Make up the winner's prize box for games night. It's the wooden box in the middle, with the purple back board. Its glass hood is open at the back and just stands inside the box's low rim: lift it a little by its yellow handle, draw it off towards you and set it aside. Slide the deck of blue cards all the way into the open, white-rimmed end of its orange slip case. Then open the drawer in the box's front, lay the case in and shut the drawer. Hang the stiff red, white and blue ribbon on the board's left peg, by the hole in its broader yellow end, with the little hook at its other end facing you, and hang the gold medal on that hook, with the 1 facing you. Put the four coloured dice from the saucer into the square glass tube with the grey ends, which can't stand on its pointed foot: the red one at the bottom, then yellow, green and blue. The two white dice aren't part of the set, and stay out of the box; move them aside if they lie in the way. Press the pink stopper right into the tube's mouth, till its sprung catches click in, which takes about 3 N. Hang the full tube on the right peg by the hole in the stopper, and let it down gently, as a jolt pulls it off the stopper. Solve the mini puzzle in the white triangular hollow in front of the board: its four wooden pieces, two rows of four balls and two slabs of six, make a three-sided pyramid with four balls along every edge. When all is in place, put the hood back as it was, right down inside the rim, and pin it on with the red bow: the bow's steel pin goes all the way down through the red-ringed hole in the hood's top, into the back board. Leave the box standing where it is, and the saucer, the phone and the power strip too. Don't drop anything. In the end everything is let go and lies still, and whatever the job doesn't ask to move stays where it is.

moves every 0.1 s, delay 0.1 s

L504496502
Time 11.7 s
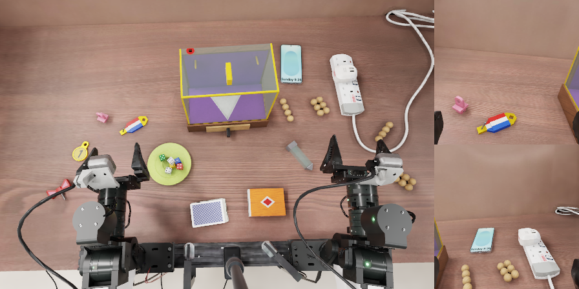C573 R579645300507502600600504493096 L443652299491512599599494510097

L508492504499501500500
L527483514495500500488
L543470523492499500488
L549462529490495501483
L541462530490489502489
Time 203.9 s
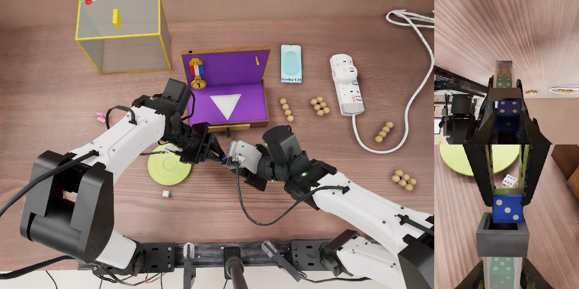C573 R513681293435573522533501594022 L506671296569568477530501595015

R498498502 L501497499
hold
L498498502
L498499502
L498499502
L498499502
L498499502
L498499502
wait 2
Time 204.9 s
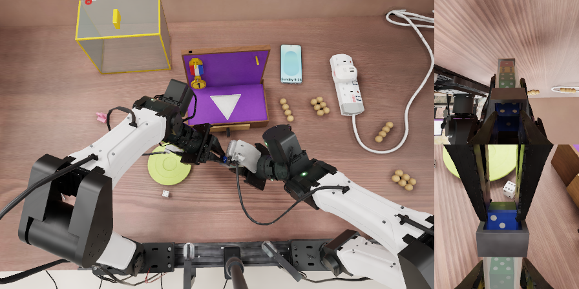C573 R512680293433571522532501595022 L506671295569568477531500595015

hold
L500499501500500500514
L500499501500500500508
hold
hold
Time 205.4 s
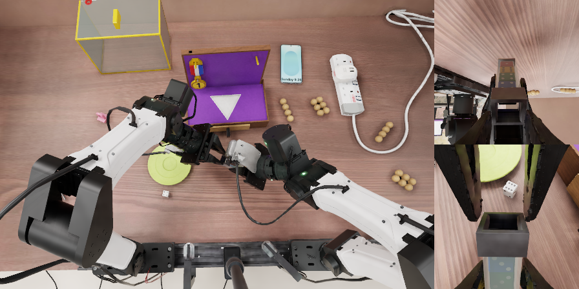C573 R512680293433571522532501595022 L506671295569568477531500595023

hold
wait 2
L496500508499499501500
L491502514497498503500
L484496518498498503500
L480494516498500504500
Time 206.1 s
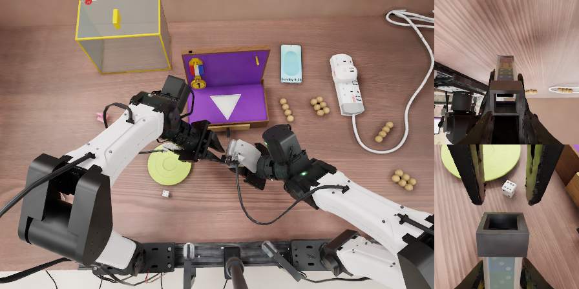C573 R512680293434571522533501595022 L504668298569569477529504596023

L463498519505513505500
L448505525513526506500
L434516531521537506507
L427521531527545506507
L425522530528550507508
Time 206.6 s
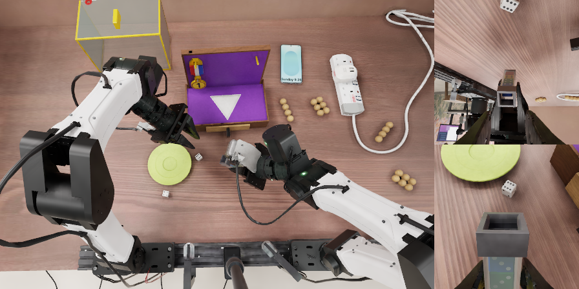C573 R512680293434571522533501595022 L483666307557576468549499587029

L423522528527552508500
L422523527525552509506
L420523526523552509505
L419522527522552511507
L418522528521551511505
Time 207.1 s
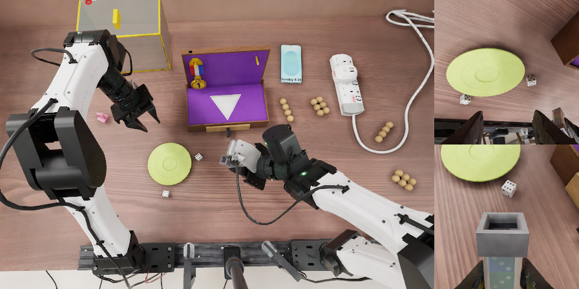C573 R512680293434571522533501595022 L453670320531591473589483543040

L419518529521551512505
L420515528520550513500
L423514526518549513500
L425514524517549513500
L447524516511541509500
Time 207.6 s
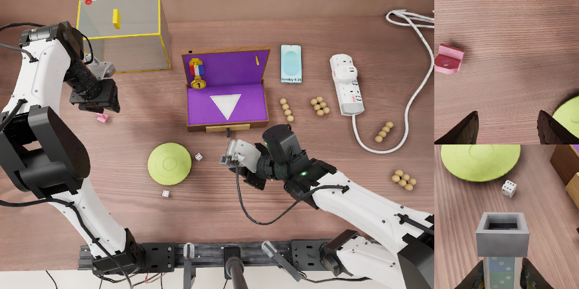C573 R512680293434571522533501595022 L423673333507600496599493486044

L469534506504534507500
L490536496498523503500
L499533492495515501500
L501524494495508500500
L501520495496505500500
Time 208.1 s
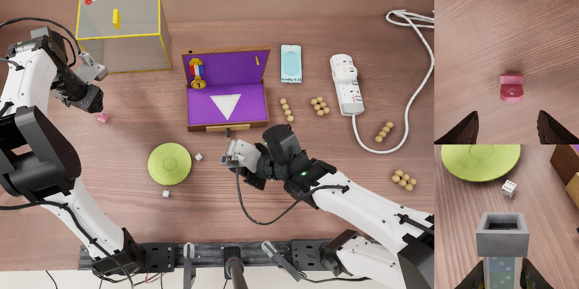C573 R512680293434571522533501595022 L414678336500600503592501460044

L501519495496503500500
L501519494495502500500
L501517494495502500500
L501517495495502500500
L501515495496501500500
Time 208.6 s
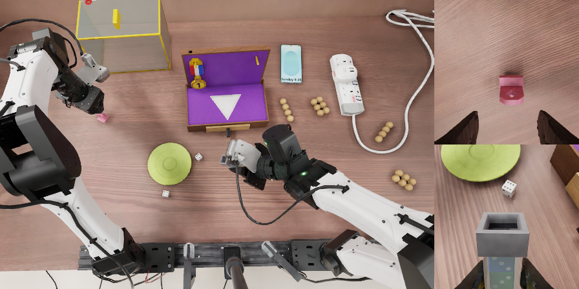C573 R512680293434571522533501595022 L414680336501600502591500458044

L500510497
L500504499
hold
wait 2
L501498502502500501500
L501495503504499501500
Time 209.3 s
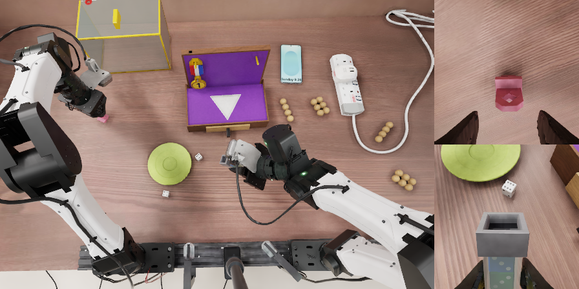C573 R512680293434571522533501595022 L414683335500600500591500458044

L502502501
L503505499501498501500
L502505499
L502505500
L503505500
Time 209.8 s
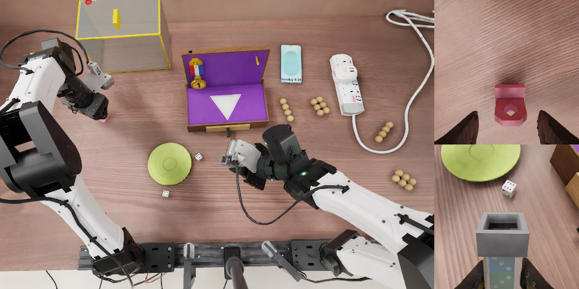C573 R512680293434571522533501595022 L414687335499600501591501458044

L503505499499498500500
L503505499
L503507500
L503508500
L503507500
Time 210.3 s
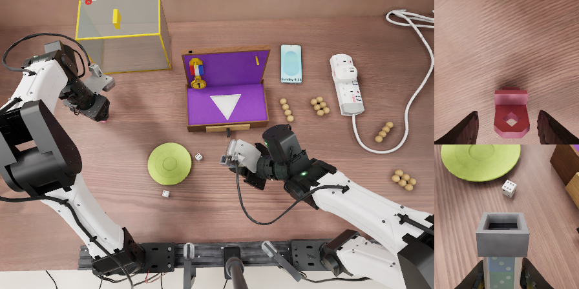C573 R512680293434571522533501595022 L414689335499600501591501459044

L503504500
L503502500
L503501500
L503500500
L503500500
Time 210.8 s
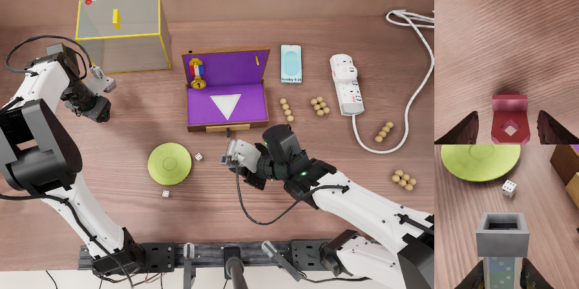C573 R512680293434571522533501595022 L414691334499600500591501459044

hold
hold
hold
hold
L498498500501499500500
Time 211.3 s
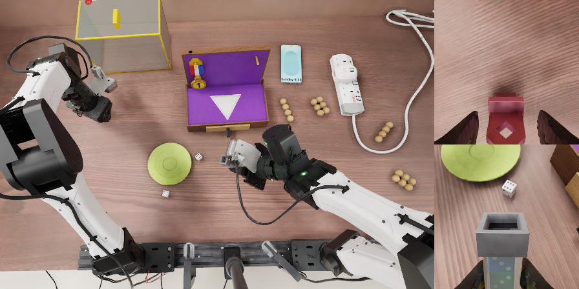C573 R512680293434571522533501595022 L415691334499600500592501460044

L497497500502498501500
L497497500
L497495500
L497493501
L497493501
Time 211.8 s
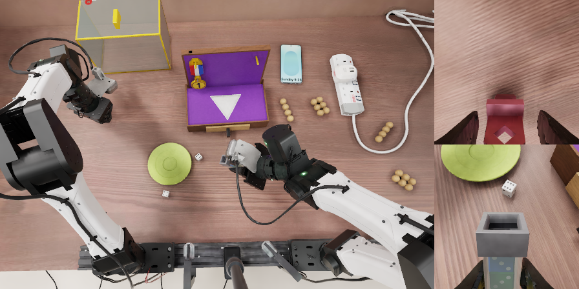C573 R512680293434571522533501595022 L415692334499600500592501461044

L497493501
L497493501
L497493501
L497493501
L497493502
L498493502
L499495502
L499497501
hold
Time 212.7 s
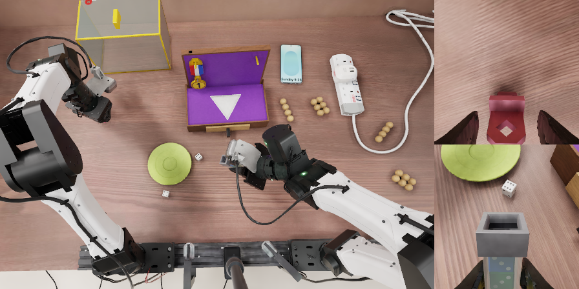C573 R512680293434572522533501595022 L415690334499600502592502461044

hold
hold
L500500501500501500470
L500499500500501500470
L500499501500500500486
L500499501500500500491
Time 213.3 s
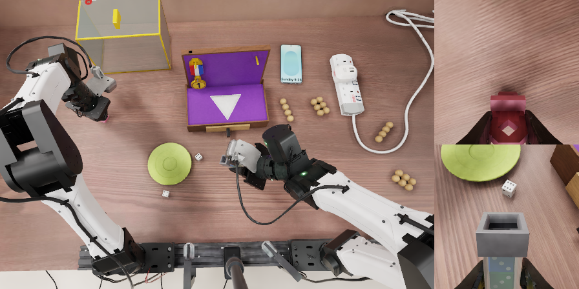C573 R512680293434572522533501595022 L415690334499600502592502461024

L500500501500500500491
L499500501500500500491
L499492504501500499490
L499484508502501499490
L506471510503501499490
L512463508
L535464491496492497490
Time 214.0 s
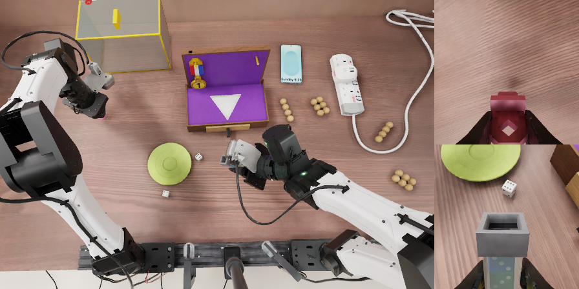C573 R512680293434572522533501595022 L415684334499600500592501461024

L557469478490483495490
L569472478488473494490
L568474485489465494490
L566486484484457493490
L566497482480452493490
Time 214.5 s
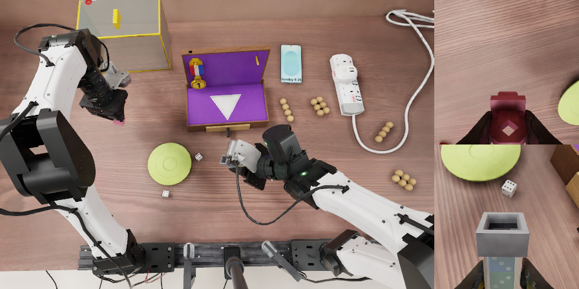C573 R512680293434572522533501595022 L439672324507598482599491487024

L569495475478450492490
L571490470477449491490
L573490470476448490490
L574488471476448489490
L575485472476449489490
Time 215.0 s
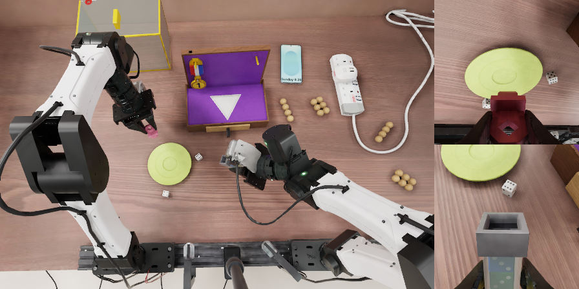C573 R512680293434572522533501595022 L461669314527591468590487541024

L576484471475450489490
L578483469474452489490
L579482466472454488490
L564489471475464490490
L548496475478473493490
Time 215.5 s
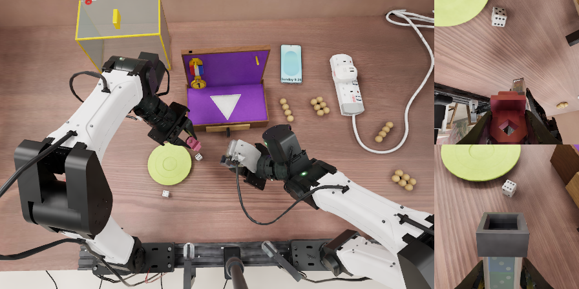C573 R512680293434572522533501595022 L492663302556578474551492586024

L530507483483482496490
L520513487486487498490
L512511490489492498490
L507506491491495498490
L506503492493497498490
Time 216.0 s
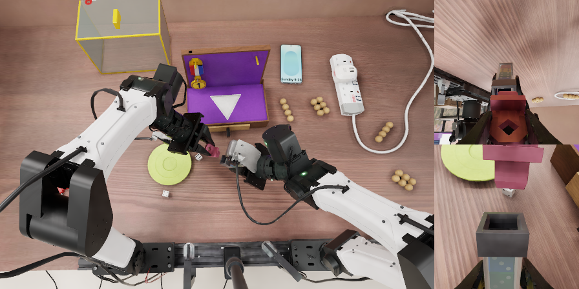C573 R512680293434572522533501595022 L499666299562575476537500593024

L506503493495499498490
L505503493496499498490
L505503493496500498490
L504502494496500498490
L503501497
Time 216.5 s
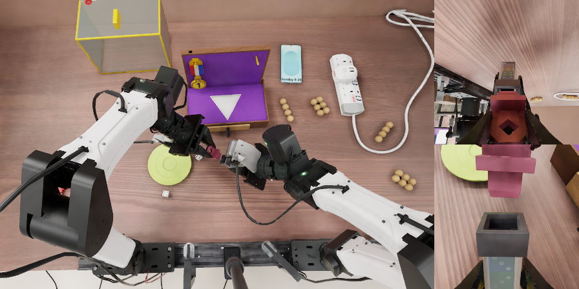C573 R512680293434572522533501595022 L500666298563573474535502593024

L501501498
L501502498
L500503499
L500503499
L499503499
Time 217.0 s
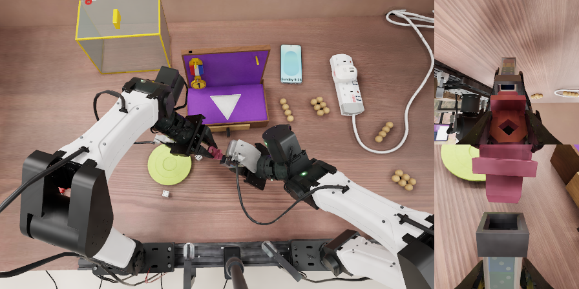C573 R512680293434572522533501595022 L500666298564572474536503593024

L499503500
L499503500
L500502500
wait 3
L502502499501498499490
L505503498502497497490
L505500497502496497490
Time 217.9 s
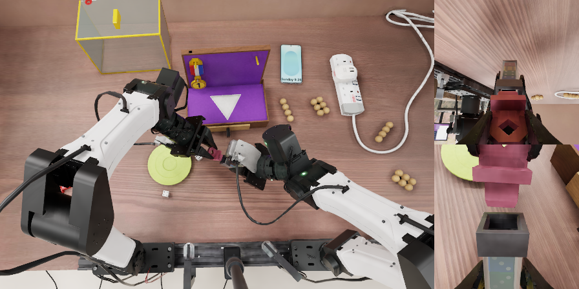C573 R512680293434572522533501595022 L501669297564572474535503594024

L505494498502497497490
L503490499502498498490
R500498501 L503489500502499498490
L503490500503500498490
R499498500 L503490500503500498490
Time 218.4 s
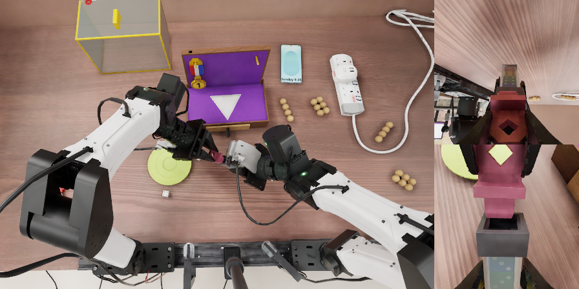C573 R512681293434572522533501594022 L501669297565571475532504595024

R499498500 L502491501503500498490
R499498501 L500495502
R500498501 L500498501
hold
hold
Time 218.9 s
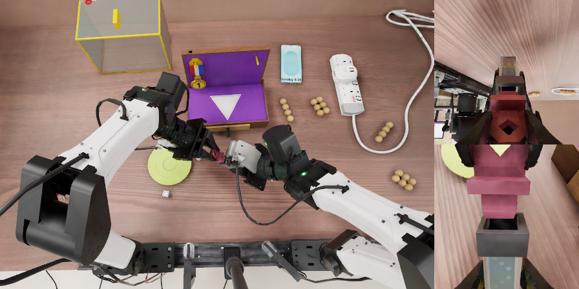C573 R512681293434572522533501594022 L502667296567571476533501595024

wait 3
L501502500
L503505500500499500490
L505506500499499499490
L504504498
L503502498
L502502498
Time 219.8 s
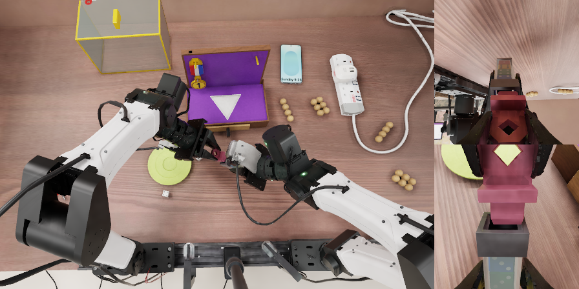C573 R512681293434572522533501594022 L503668297568570478532500595024

L502502498
L502502498
L502502498
L501502499
L501502500
L500502500
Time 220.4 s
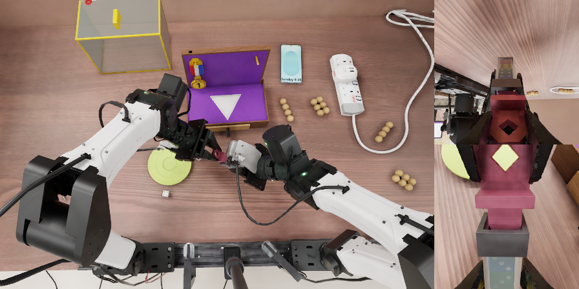C573 R512680293434572522533501594022 L503668297568570477532501595024

L500502500
L500502500
L500502500
L500502500
L500502500
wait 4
L501503500500500502490
L502505500
L503506499
L503507499
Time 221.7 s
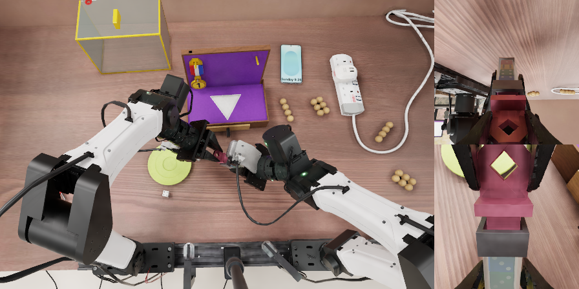C573 R513681293434572522533501594022 L504669296568570476532501595024

L503507498
R498498500 L503507497
R498499500 L502505497
R498499500 L500504498
L499503499
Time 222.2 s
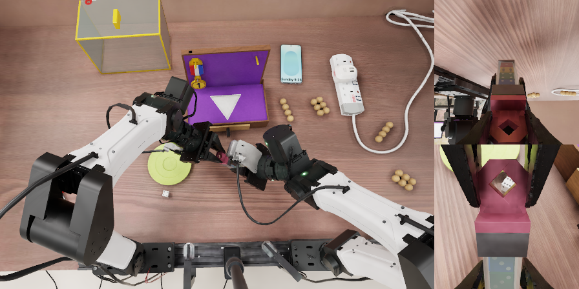C573 R513681293434572522533501594022 L506670296567570476532501595024

L499503499
L499503499
L499503499
L499503499
L499502499
L499502499
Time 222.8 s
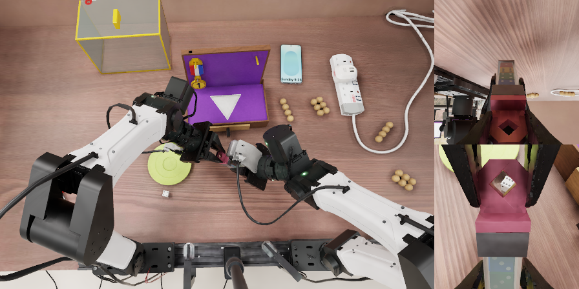C573 R513681293435572522533501594022 L506670296568570477531501595024

L499502499
L499502499
L499502499
L499502499
L499502499500501502521
L499501499500501501521
L500500500500501500513
R504505498499502497490 L499497502
R505505500499502497490 L500497502
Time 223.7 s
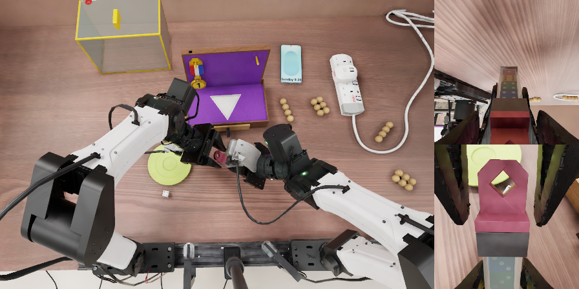C573 R511679293432570522532501595022 L506672295565572476532502595043

R505505500499502497490 L500497503
R505504501500502497490 L500497503
R504503502500502498490 L501497503
R503502501 L502496502
R502501501 L502496502
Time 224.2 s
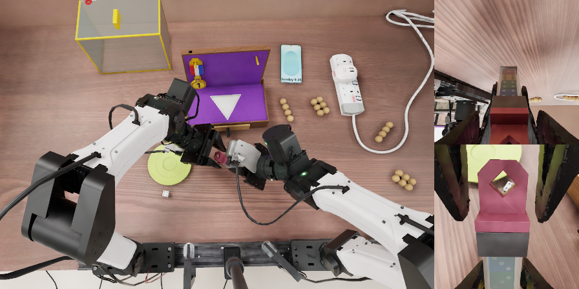C573 R512680293433571522532501595022 L506672295565572476533502594043

L501496502
L501497503
L501497503
L500497503
L500499502
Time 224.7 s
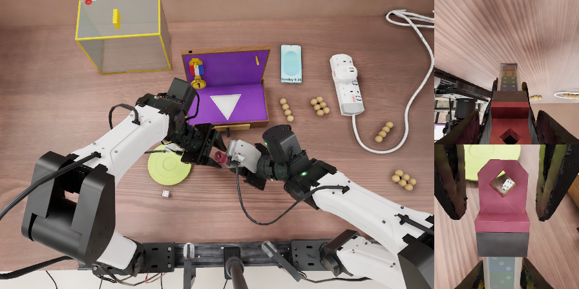C573 R512680293434572522533501595022 L506671295566571476533501594043

hold
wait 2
L496486508504498499500
L492473515507497498500
L483465516508498498500
L477462514508500499500
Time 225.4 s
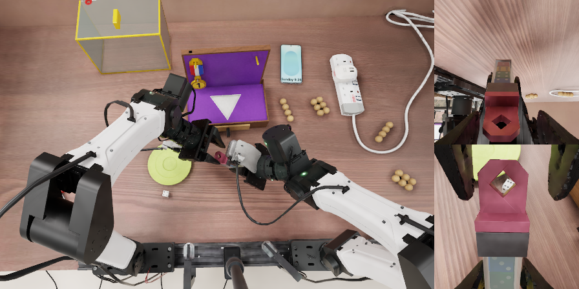C573 R512680293434572522533501595022 L503666298567571478530501595043

L468466511513505503500
L463471510519510508500
R501497503499503496490 L453475510529517517500
R502495507498505492490 L445479510537522524500
R506498508495509484490 L438486507539526530500
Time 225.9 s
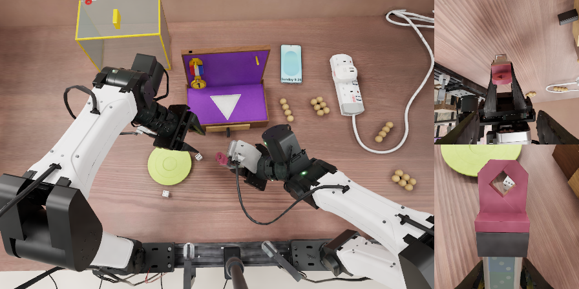C573 R513681293437574521534503594022 L490655302560578485537490592043

R509503506493511479490 L433492504538527533500
R514511503491514475490 L431492506537528536500
R517516503489515472490 L430490504536527537500
R518517504489516471490 L430490504536527538500
R518517505490516471490 L429489503535527538500
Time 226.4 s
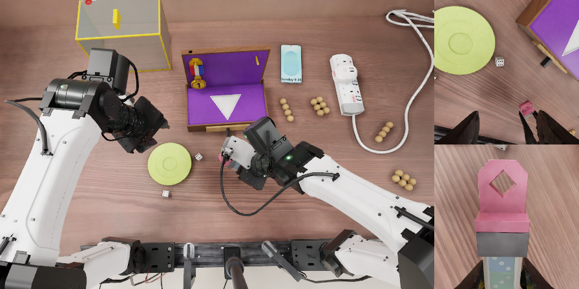C573 R519683291469595510547506588022 L466647306526594522572466560043

R516518504492514474490 L430489502533526539500
R515519502493512477490 L432488501531526540500
R513523499496509484490 L436491501529527539500
R512527497497506489490 L439494501527528538500
R510526496498503493490 L459503499516525531500
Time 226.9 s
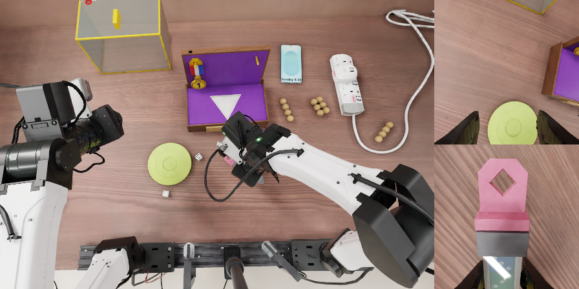C573 R523689290494600501560503580022 L437639311498576565595482524043

R508527495499502494490 L480510498507523523500
R509521493499501495490 L496511499502517513500
R510517492498501495490 L501508498501511507500
R509512493498500495490 L503506498500506504500
R508512493499500495490 L502506498500503503500
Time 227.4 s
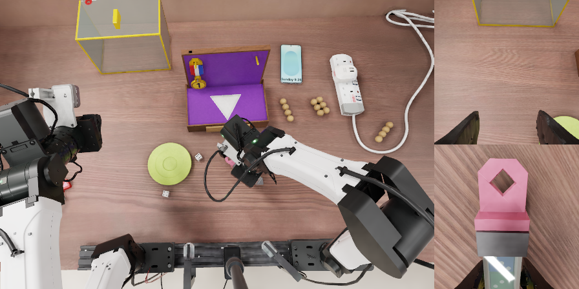C573 R523693291495600501561502579022 L432640311497571570600498505043

R508512494499500495490 L501506498
R508511493498500495490 L501506498
R507509494499500496490 L501504498
R504505497 L500501498
R502503499 L500500499
